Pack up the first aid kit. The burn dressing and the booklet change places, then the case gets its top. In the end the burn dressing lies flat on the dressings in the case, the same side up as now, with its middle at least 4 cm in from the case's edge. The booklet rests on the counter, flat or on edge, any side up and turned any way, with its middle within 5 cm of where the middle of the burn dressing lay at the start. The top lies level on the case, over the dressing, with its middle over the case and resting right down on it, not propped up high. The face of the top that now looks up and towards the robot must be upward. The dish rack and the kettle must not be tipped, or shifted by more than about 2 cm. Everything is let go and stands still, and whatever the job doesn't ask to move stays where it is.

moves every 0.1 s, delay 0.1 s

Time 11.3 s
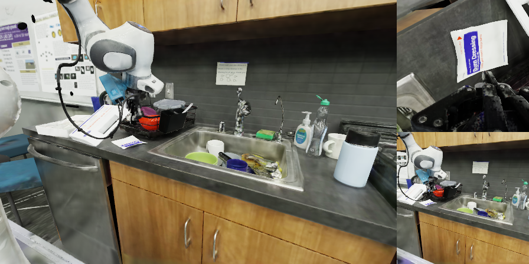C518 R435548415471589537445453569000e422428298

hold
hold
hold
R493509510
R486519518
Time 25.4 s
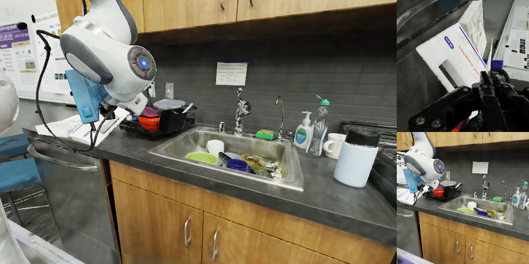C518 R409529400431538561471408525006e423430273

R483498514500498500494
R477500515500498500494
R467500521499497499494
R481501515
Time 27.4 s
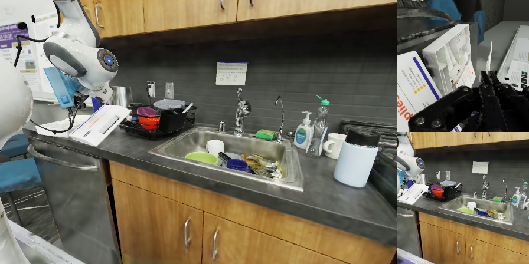C518 R361529430422543546463410522006e417429308

R484507514499500499494
R481508515499500498494
R472512520499499497494
R479510515
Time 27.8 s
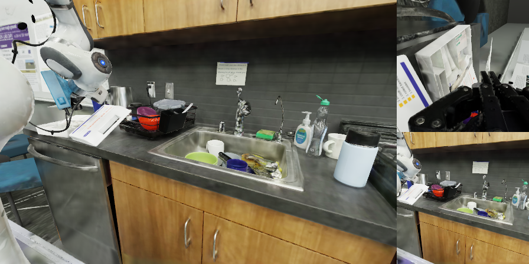C518 R352533436423546544460411523006e414431316

R488506511499500499494
R490506509
R486508510
R488508509499501498494
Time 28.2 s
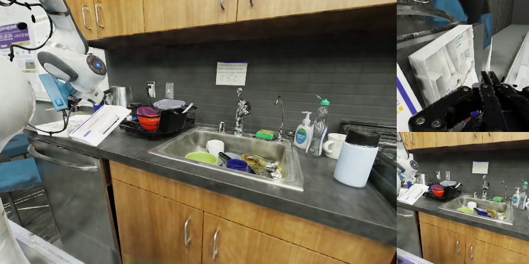C518 R346536440423548543459412523006e411434322

R492504507
R493502505
R494504505
R495504506
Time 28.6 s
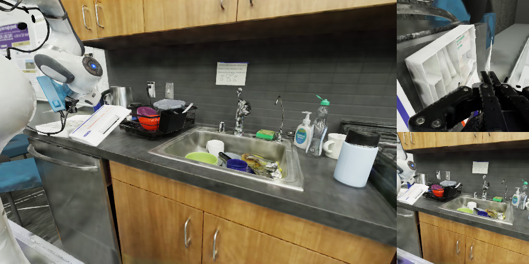C518 R343538443424549543457413524006e410435326

R493503505500500499494
R493503504
R495502503
R499501502
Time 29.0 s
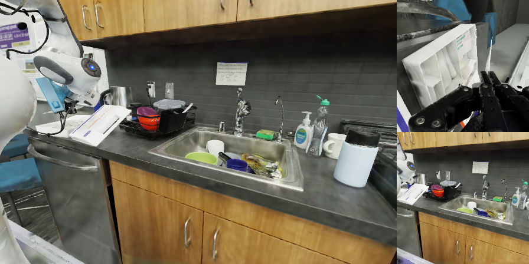C518 R341539444425550543457413524006e409437328

hold
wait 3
R489509506
R479518512
R478519514
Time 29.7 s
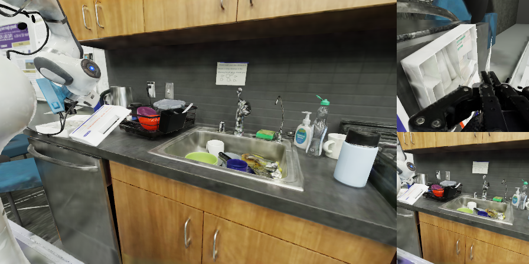C518 R338541445424550542457413525006e408438330

R481517514500502500494
R484511512
R482514510
R488511507
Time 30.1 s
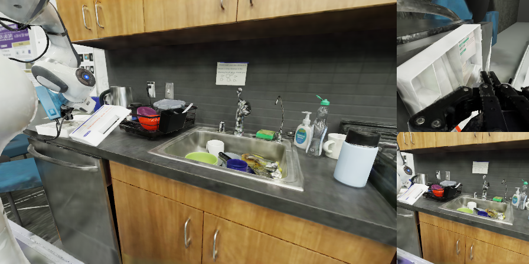C518 R330548450425550543457413525006e404443338

R493507507
R494507505
R493511504
R494509504
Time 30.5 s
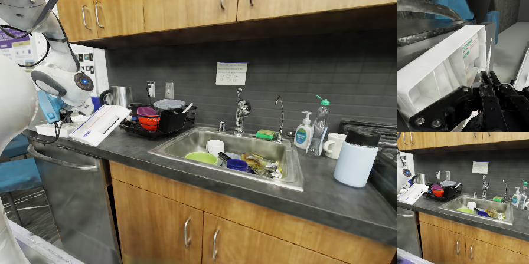C518 R327552452425550543457413525006e402447341

R496505503
R497505502
R498508501
R498508502
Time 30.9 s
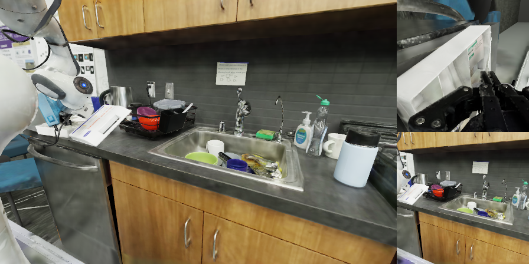C518 R326555453425550543457413526006e401449343

R498505502
R498502501
hold
hold
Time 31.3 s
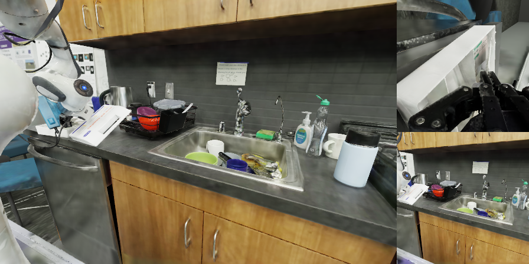C518 R325557453425550543457413525006e400450345

hold
hold
hold
R500500501500501500520
R500500501500501500520
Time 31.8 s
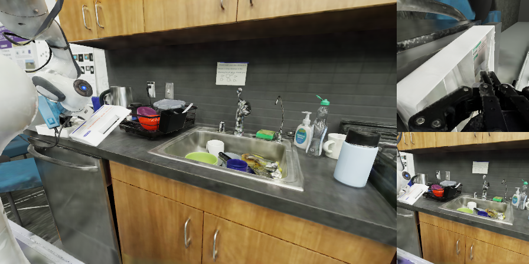C518 R325557453425550544457413526006e400450345

R500500500500500500519
R500501499500500500510
hold
hold
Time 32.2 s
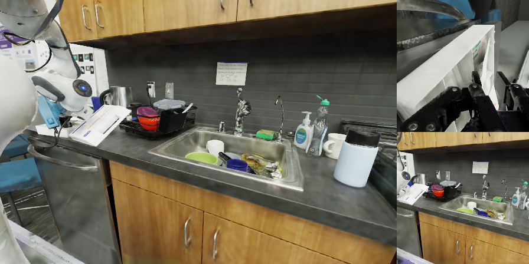C518 R325557454425550544457413526026e400450345

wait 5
R500501500
R500503500
R503502492
R506501483
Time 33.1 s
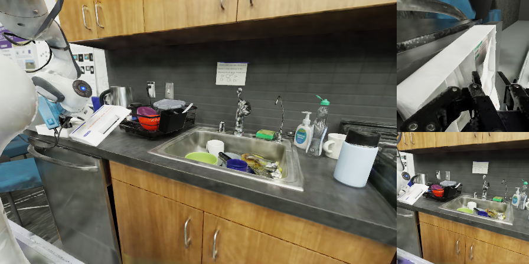C518 R325558453426550544457413526026e400449344

R508492478498500497500
R508484480497501495500
R504474488494501490500
R501470493491501486500
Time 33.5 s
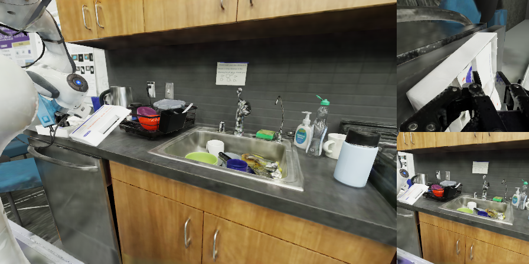C518 R328554446429555543453417529026e401444338

R500473500490503486500
R500484502493504491500
R502490502493503492500
R503492503495503494500
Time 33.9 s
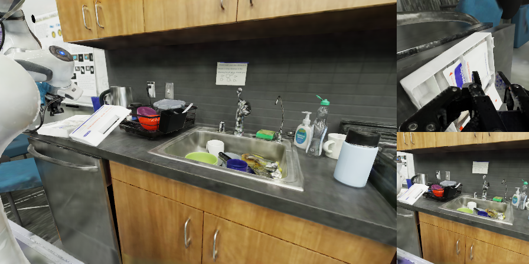C518 R328545445440570539442429539026e400440331

R499488506494505492500
R498494504495505494500
R499493510493507492500
R497492516492511492500
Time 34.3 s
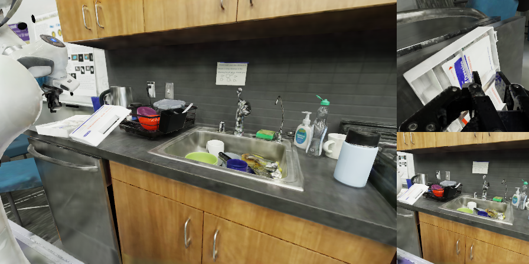C518 R328541447450578537439438548026e398440330

R495491521491513489500
R493496520491514490500
R496496521492515491500
R498497520495516493500
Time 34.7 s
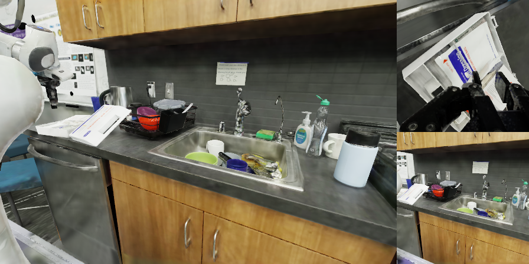C518 R325538454467588535443452567026e392443331

R497499519497517494500
R498503516499518497500
R500504515501518498500
R502504512503517500500
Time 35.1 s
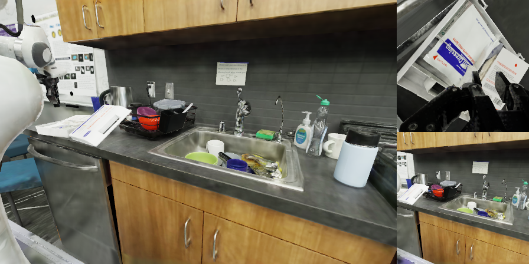C518 R324538461480591537459458581026e384448334

R500505511505517500500
R500509512507517501500
R500511513509516501500
R500514514511513501500
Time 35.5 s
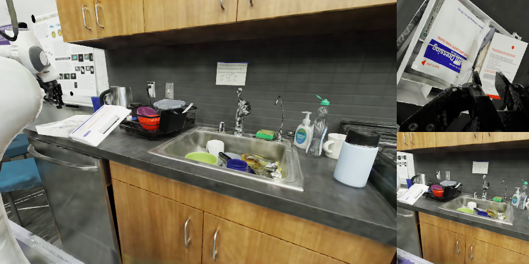C518 R324541465489587548481451585026e378452333

R501514514512509501500
R500512512510506501500
R500509509508504500500
R500505507506503500500
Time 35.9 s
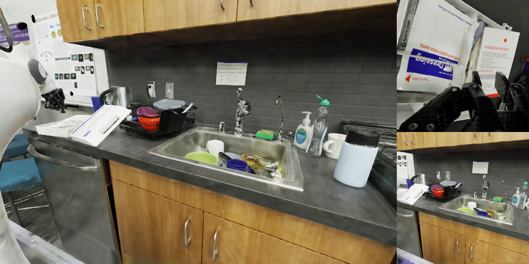C518 R324547470494579561492439579026e370458332

R499505506506502500500
R500506505505501500500
R501505505505501500500
R500505505505502500500
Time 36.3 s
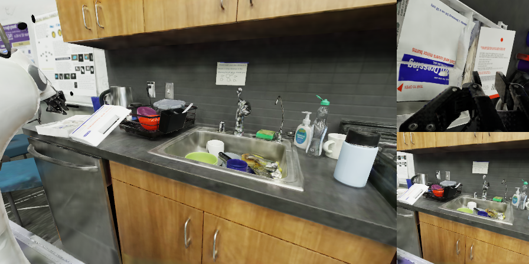C518 R323549473495574567494433574026e366462332

R500505505505502500500
R499504503503501500500
hold
R501497501
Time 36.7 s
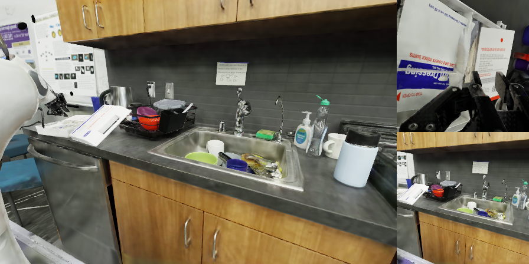C518 R323551474496571570495430571026e363465331

hold
hold
hold
R502508506501500500500
R504517513503500500500
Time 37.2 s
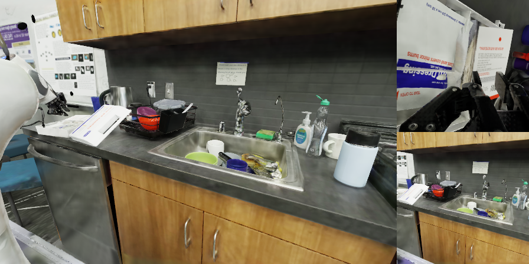C518 R323551474496571570496430571026e362466332

R505523518504501500500
R503523518504501501500
R500515515
R501512514
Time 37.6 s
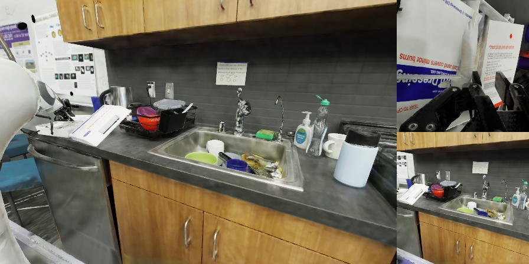C518 R325560480496568573496427568026e361473336

R502508515
R501506514
R500503515
R501501516
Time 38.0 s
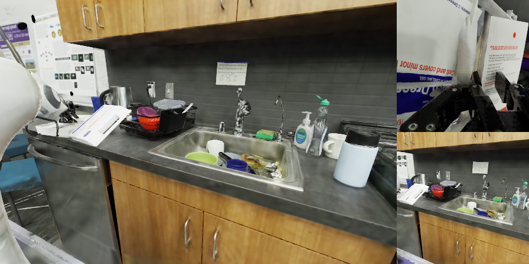C518 R326563485496568574497426568026e362478341

R500496512
R500491508
R499488504
R500488504
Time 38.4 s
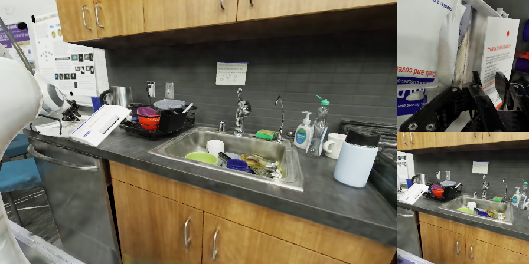C518 R326560490496567574497426567026e363479344

R501492504501500500474
R501496504501500500474
R501494504500500500477
R501490505500500500487
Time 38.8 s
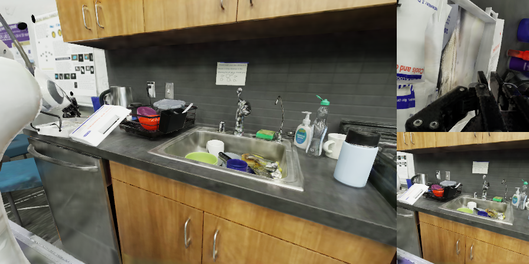C518 R326557491496567574497426567010e364478344

R501488505499500499493
R500485505500500500494
R501478507500500500495
R502474508
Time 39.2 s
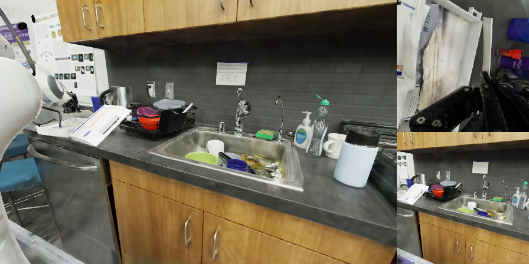C518 R327550493496567574497425567004e365476344

R501466502
R499460496
R500475494
R501494496
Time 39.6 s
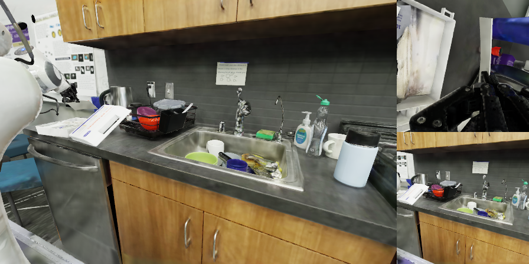C518 R327536494496567574497426567004e368470342

R501506500
R501502502
R500498501
hold
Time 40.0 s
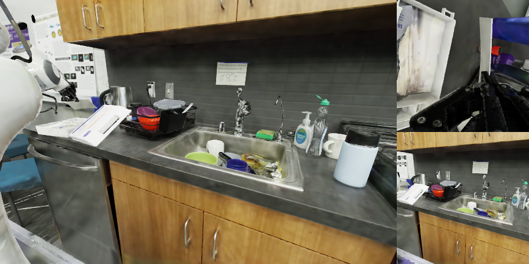C518 R327536493496567574496426567003e368469341

hold
hold
R515486492492498499497
R530471483485496498497
R539457478481494499497
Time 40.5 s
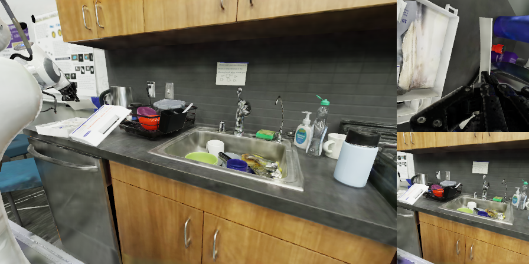C518 R330534491496572569494430572003e371466341

R536462477481494499497
R532475478482494498497
R534473480484493498497
R533475481488493499497
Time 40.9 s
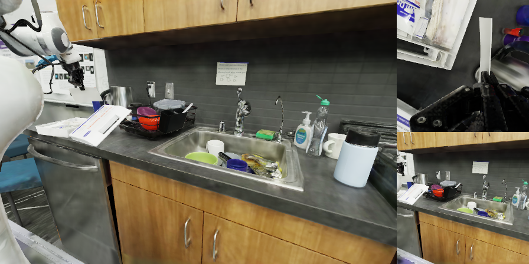C518 R347518482494588548486452587003e386451338

R529483483492493500497
R526492484494493499497
R516496490496495500497
R518494489497495500497
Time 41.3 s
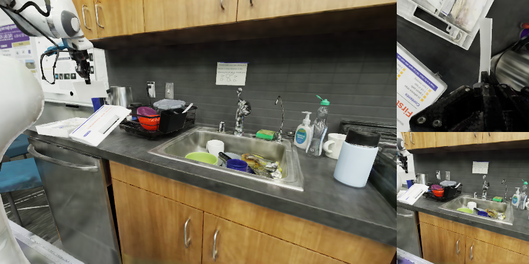C518 R359511475492593536477463590003e394445336

R522498486498492500497
R532497482498491500497
R521495488499495501497
R517499489500494501497
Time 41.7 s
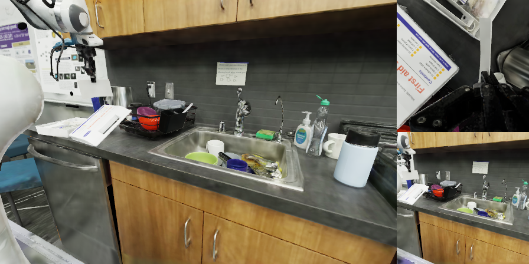C518 R370509470489594532468466588003e401440332

R521503487500491500497
R534500483500491501497
R522497488500494501497
R516499489500494501497
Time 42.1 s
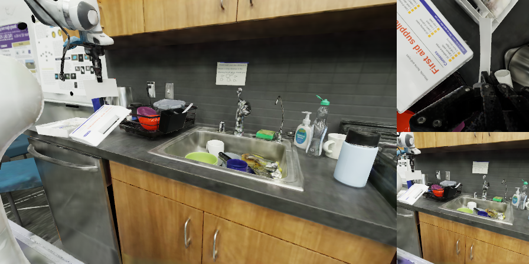C518 R380508465485594530459466585003e407436327

R521503488500492500497
R534500483501491501497
R521497488501494501497
R516500489501494501497
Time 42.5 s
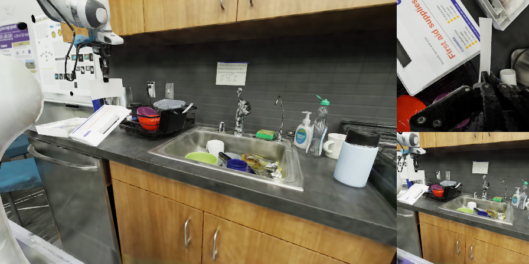C518 R390508459482594529450466580003e412434322

R521503488501492500497
R534501482500491501497
R522498487500494501497
R515501487501494502497
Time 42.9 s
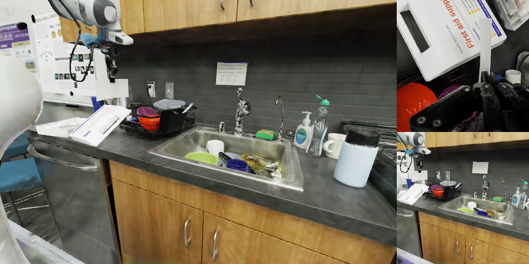C518 R401508454479594527442466574003e417432317

R518506484503491503497
R530505477503490504497
R520501484502494503497
R511504486503495504497
